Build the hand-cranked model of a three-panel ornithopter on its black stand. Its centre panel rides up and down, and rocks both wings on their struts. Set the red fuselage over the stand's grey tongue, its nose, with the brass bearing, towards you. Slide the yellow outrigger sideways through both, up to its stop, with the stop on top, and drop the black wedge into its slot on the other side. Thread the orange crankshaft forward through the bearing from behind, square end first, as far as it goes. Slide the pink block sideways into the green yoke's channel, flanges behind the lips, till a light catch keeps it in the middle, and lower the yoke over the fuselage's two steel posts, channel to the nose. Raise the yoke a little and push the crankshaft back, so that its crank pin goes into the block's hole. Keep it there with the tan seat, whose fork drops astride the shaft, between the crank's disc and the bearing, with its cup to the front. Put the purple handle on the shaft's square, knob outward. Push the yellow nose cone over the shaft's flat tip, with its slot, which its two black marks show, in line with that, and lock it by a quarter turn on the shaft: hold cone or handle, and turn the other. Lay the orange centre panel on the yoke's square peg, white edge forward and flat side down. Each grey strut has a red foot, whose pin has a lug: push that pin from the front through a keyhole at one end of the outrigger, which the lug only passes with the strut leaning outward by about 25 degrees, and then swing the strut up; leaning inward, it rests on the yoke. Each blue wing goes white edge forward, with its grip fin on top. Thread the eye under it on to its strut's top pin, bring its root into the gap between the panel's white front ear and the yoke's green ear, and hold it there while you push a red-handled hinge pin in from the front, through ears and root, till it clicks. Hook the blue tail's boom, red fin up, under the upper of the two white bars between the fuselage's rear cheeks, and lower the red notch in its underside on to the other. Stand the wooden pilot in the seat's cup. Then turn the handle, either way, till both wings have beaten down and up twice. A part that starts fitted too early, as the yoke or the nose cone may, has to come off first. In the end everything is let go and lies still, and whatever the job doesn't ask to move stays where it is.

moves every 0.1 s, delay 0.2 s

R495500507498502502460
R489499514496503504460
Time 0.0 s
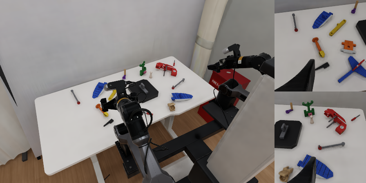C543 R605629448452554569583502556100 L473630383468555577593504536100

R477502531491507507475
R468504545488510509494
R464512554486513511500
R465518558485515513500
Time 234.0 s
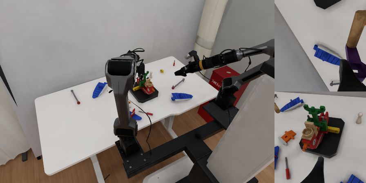C543 R560648458433561542564519575081 L482655447474588539495539408026

L535511477478508513490
L545516486484516508490
L554522494489522503490
L562527498492527498490
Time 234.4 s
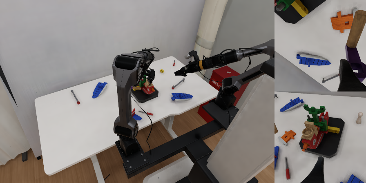C543 R560648458433561542564519575081 L494660440464591519482513402026

L568530498494529496490
L571531495495530494490
L571530493496530493490
L557528497496530496490
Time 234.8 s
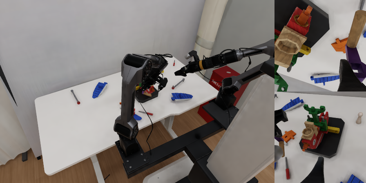C543 R560648458433561542564519575081 L514670437470593521453504412026

L543525502497530498490
L521519514498529501490
L505515523499527503490
L497509524500520502490
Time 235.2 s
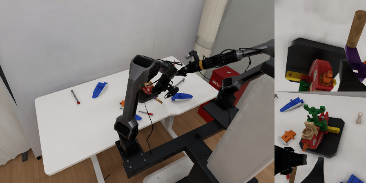C543 R560648458433561542564519575081 L529679436479595523427501431026

L493504522501513502490
L495501514501507500490
L499500509501504500490
L500500506
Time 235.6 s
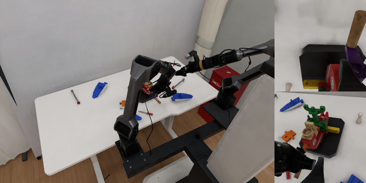C543 R560648458433561542564519575081 L527681441480595526417498445026

L500500505
L500500504
L500500504
L500500504
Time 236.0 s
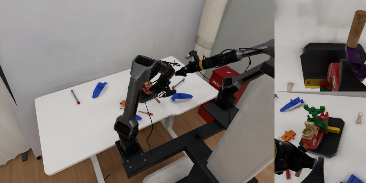C543 R560648458433561542564519575081 L527681442481595526416498446026

L500500503
hold
hold
hold
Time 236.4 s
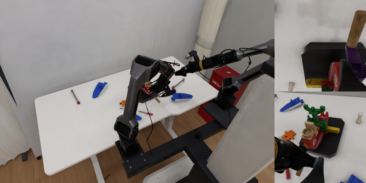C543 R560648458433561542564519575081 L527682443481595527416498446026

hold
L499499500502499496490
L498499500505499493490
L498499500504499494490
L498497500503499497490
L499496501
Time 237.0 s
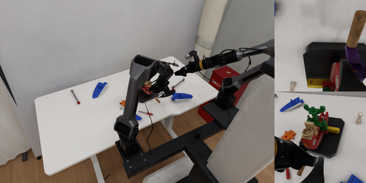C543 R560648458433561542564519575081 L527683443486595529415503447026

L498496501
L497495502
L497495502
L498496502
L498495503
L496495505
L495495508
L494495508
L494495508
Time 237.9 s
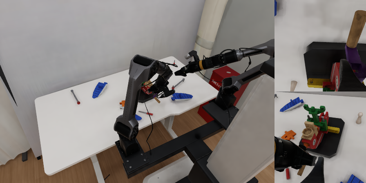C543 R560648458433561542564519575081 L527683443486595529415504447026

L494495509
L494495509
L493495510
L493495511
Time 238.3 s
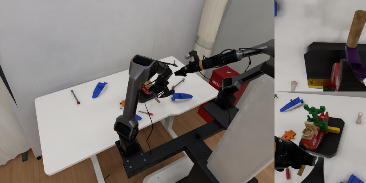C543 R560648458433561542564519575081 L527683443487595529415504447026

L493495511
L492495511
L492495511
L492495511
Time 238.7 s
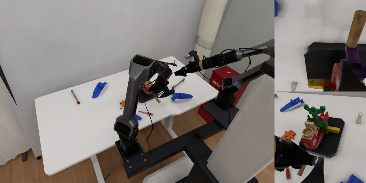C543 R560648458433561542564519575081 L527683443487595529415504447026

L492495511
L492495511
L492495510
L492495510
L492495511
L492495510
L492495510
L492495510
L492495510
L492495510
L492495510
L496496505
L498496501
L499496500
L501496497
L502496495
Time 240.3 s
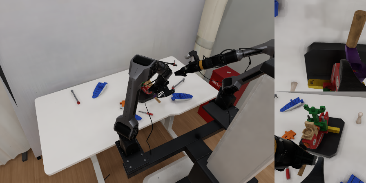C543 R560648458433561542564519575081 L527683443487595529416505447026

L502496495
L503496493
L504496491
L503496492
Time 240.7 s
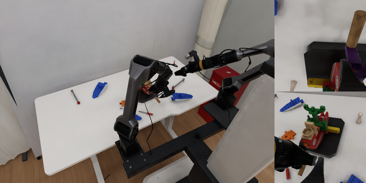C543 R560648458433561542564519575081 L527683443486594530416504446026

L502497494
L502497495
L501497497
L501497497
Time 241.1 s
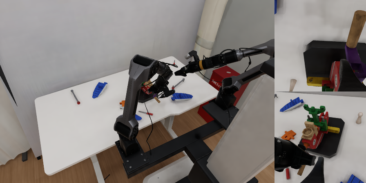C543 R560648458433561542564519575081 L527682443486594530416505446026

L502497496
L502497496
L502497496
L501498497
L501499496
L501501496
L501501497
L502501498
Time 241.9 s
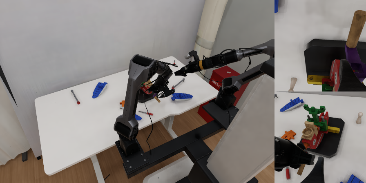C543 R560648458433561542564519575081 L526681443486594531416505446026

L502500499
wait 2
L501500500499500499490
L500500501
hold
L499499502
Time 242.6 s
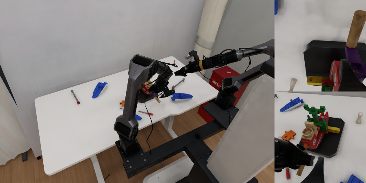C543 R560648458433561542564519575081 L527682442487594530416505446026

L499499503
L499499503
L498499503
L498500503
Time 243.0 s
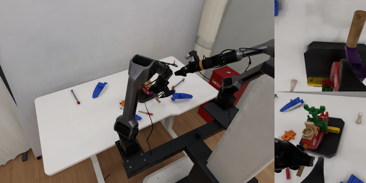C543 R560648458433561542564519575081 L527681443487594530416505446026

L498500502
L499500502
L499501502
L499501502
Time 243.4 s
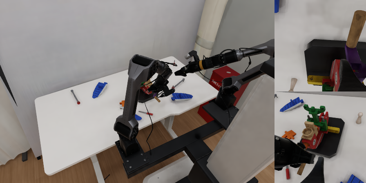C543 R560648458433561542564519575081 L527681444487594530416506446026

L497502504
L496502505
L496502505
L496502505
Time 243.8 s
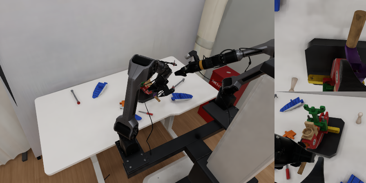C543 R560648458433561542564519575081 L527681444488595530416506446026

L497502505
L497501505
L497501504
L498501504
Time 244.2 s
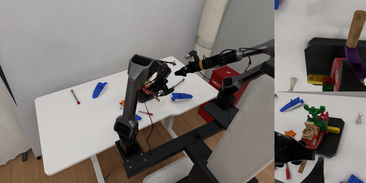C543 R560648458433561542564519575081 L526681445488595530416506446026

L498501504
L499501503
L499501503
L499501503
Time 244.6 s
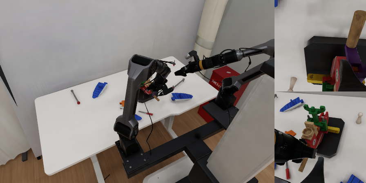C543 R560648458433561542564519575081 L525681446488595530416506446026

L499501502
L499501502
hold
hold
hold
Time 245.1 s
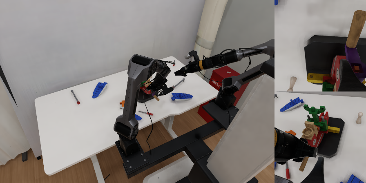C543 R560648458433561542564519575081 L525681446488595530416506445026

hold
L499501502
L497501504
L496500505
L496500506
L498500504
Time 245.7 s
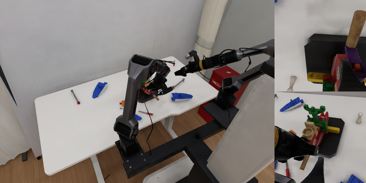C543 R560648458433561542564519575081 L524681448488594530416506446026

hold
hold
hold
L499500502
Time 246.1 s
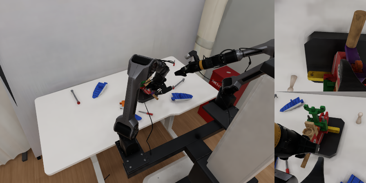C543 R560648458433561542564519575081 L524681449488594530416506446026

L498500503
L498500502
L498500502
L498500502
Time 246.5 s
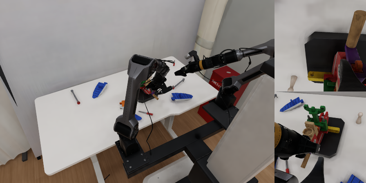C543 R560648458433561542564519575081 L524681449488595530416506446026

L498500502
L498500502
L498500502
L498500501
L498500501
L498500501
L498500501
L498500501
L498500501
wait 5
L500500500
hold
L500500500500500500514
L500500500500500500507
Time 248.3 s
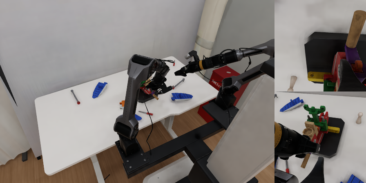C543 R560648458433561542564519575081 L524681449488595529416506446026

hold
L507501495
L509502493
L509502493
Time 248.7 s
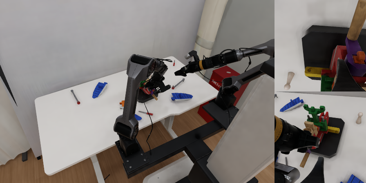C543 R560648458433561542564519575081 L521681451487594531417506445033

L508502493
L505502495
L503502496
L501501497
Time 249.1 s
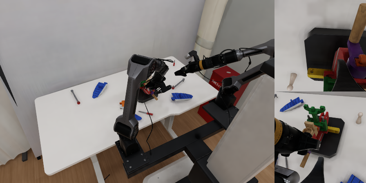C543 R560648458433561542564519575081 L523681450488594531416506446033

L501501498
hold
hold
hold
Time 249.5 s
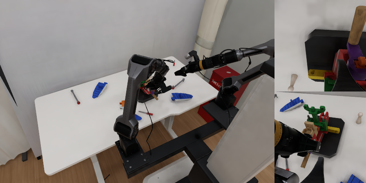C543 R560648458433561542564519575081 L524681450488594531416506447033

R496499508500502498464 L501496497
R493498517501504495464 L503491495
R487498538501508491479 L503480492499500499500
R483500555501512486500 L502469490499498498500
R483507566500513484500 L496465489498493493500
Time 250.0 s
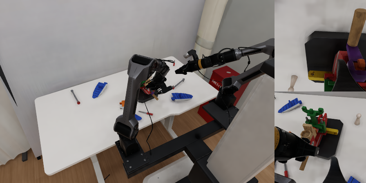C543 R558647462436563545567516572046 L524680448487595529416505446033

R485514569498512482500 L492466490498489488500
R490521569496510483500 L488469491497483483500
R493526568495509484500 L484472491496480480500
R498532565493508486500 L485473490495479478500
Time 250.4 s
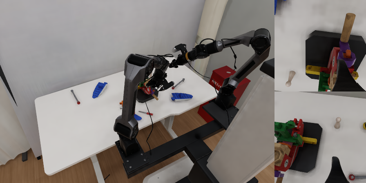C543 R552652485457575551579503562046 L524670444495596526424513437033

R500536563492507487500 L487472491496479476500
R504540560491505489500 L490469493498480475500
R507543558490504491500 L491466495500480475500
R505546555489503493500 L492463498502480475500
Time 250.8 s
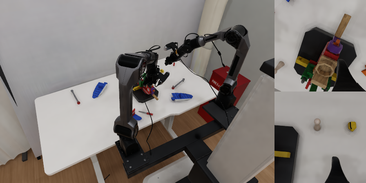C543 R552665506474584547584496554046 L520662442514597521448526419033

R502547553489502494500 L492461500503480475500
R496549548489501496500 L492467499501480476500
R493550545490501497500 L492474497499480476500
R494540533492500499500 L492486493496479477500
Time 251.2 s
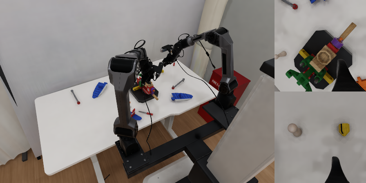C543 R554681524482591536585496552046 L518651441534590528477537410033

R495530523494500500500 L492494491493478478500
R497515512497500500500 L492498492492478479500
R498505506 L491498493492477480500
R499499503 L490497495493476480500
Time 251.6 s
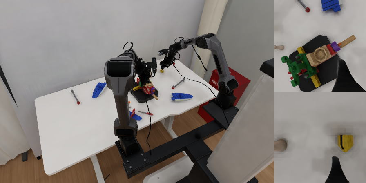C543 R552694532484594529586499552046 L516650438548582530508530405033

R499498503 L489496497494474480500
R499498503 L487495499494474480500
R499498503 L485494501495473480500
R500499502 L483494503495473480500
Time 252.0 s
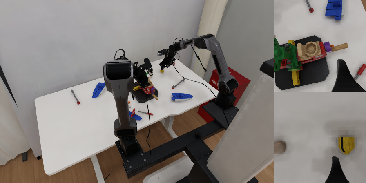C543 R552694532484594529586499552046 L514651435557574535538514409033

L482495503495473481500
L480495503496472482500
L479495503496472482500
L477495503497472482500
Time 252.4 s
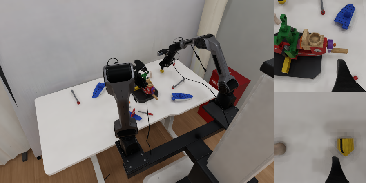C543 R552694533484594529586499552046 L509651435559565547565496424033

L476495504497473483500
L479495503498478487500
L483495503499483491500
L489495503501490495500
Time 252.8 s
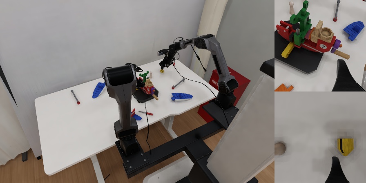C543 R552694533484594529586499552046 L502651436555558560581478446033

L492495503502494498500
L494495502502497500500
L495495502
L495495502
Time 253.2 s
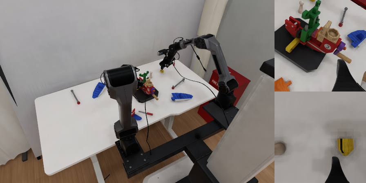C543 R552694533484594529586499552046 L501651436553556563584473453033

L495495502
L496496502
L497497501
L498498501
